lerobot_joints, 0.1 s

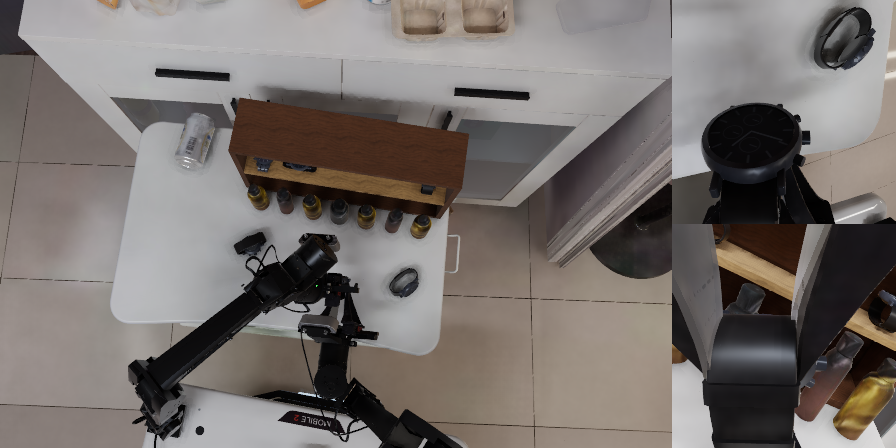R joints 66 107 43 66 61 -21, 310 -17 114, 100 4 -5, 6 -92 40, 21. L joints -39 102 109 -68 12 -44, 305 5 164, 10 -40 -91, 5 -91 40, 21. Camera 171 -27 1394, 21 4 -98, 18 -98 0
{"right_j1.pos": 66.0, "right_j2.pos": 106.6, "right_j3.pos": 42.6, "right_j4.pos": 66.3, "right_j5.pos": 61.1, "right_j6.pos": -21.3, "right_grip.pos": 24, "left_j1.pos": -39.5, "left_j2.pos": 102.5, "left_j3.pos": 109.5, "left_j4.pos": -67.8, "left_j5.pos": 12.0, "left_j6.pos": -43.8, "left_grip.pos": 24}

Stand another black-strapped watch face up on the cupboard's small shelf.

{"right_j1.pos": 66.0, "right_j2.pos": 106.6, "right_j3.pos": 42.6, "right_j4.pos": 66.3, "right_j5.pos": 61.1, "right_j6.pos": -21.3, "right_grip.pos": 46, "left_j1.pos": -39.5, "left_j2.pos": 102.5, "left_j3.pos": 109.5, "left_j4.pos": -67.8, "left_j5.pos": 12.0, "left_j6.pos": -43.8, "left_grip.pos": 0}
